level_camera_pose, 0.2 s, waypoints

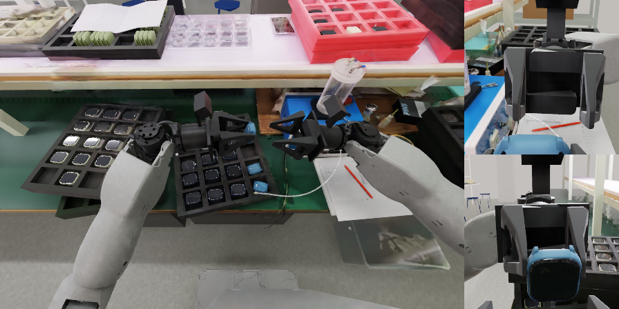R 95 332 267, -99 -17 -5, -5 -1 100, 49. L 31 327 273, 99 -2 12, 12 0 -99, 37. Base. Head 0 58. Camera 596, -1 84 54, 100 1 0
R524583317401483495495499600049 L508582318599498512512500401037 B500500500 E500500

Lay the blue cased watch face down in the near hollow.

R529583316401483499499499600050 L508586322598513512512499401031
